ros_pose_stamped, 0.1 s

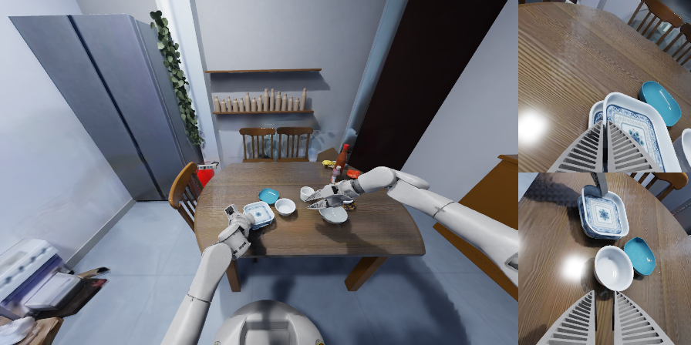R 575 -222 139, 38 53 -76, 84 14 52, 23. L 567 100 66, 78 -3 -62, 34 -82 46, 2. Base. Camera 51 27 689, 83 0 -56, -1 -100 -2
right_pose: {position: {x: 0.5753, y: -0.2215, z: 0.1394}, orientation: {x: -0.557, y: -0.754, z: -0.349, w: 0.006}}
right_gripper: {position: 0.0232}
left_pose: {position: {x: 0.5668, y: 0.0998, z: 0.0656}, orientation: {x: 0.860, y: 0.265, z: 0.411, w: 0.142}}
left_gripper: {position: 0.0021}
base: {forward: 0.0000, left: 0.0000, turn_left: 0.000}

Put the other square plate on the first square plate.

right_pose: {position: {x: 0.5753, y: -0.2216, z: 0.1393}, orientation: {x: -0.557, y: -0.754, z: -0.348, w: 0.006}}
right_gripper: {position: 0.0242}
left_pose: {position: {x: 0.5690, y: 0.1021, z: 0.0582}, orientation: {x: 0.859, y: 0.265, z: 0.415, w: 0.142}}
left_gripper: {position: 0.0000}
base: {forward: -0.0001, left: 0.0000, turn_left: 0.000}
